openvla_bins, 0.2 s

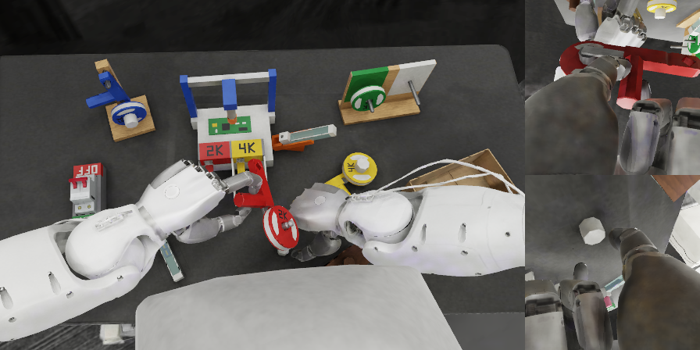R 49 121 807, -29 52 80, 56 77 -30, 41, tips -42 -69 201, -40 -119 199, -16 -72 106, 1 -77 95, 21 -84 84. L -19 39 677, 69 4 72, 28 -94 -21, 17, tips -42 82 195, -41 109 195, -17 71 106, 1 78 96, 18 81 87. Camera 840, 0 -37 -93

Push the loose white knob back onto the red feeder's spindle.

127 131 132 128 128 128 106 128 128 128 128 128 128 128 128 128 128 128 128 128 128 128 128 128 128 128 128 128 0 128 128 128 128 128 128 128 128 128 128 128 128 128 128 128
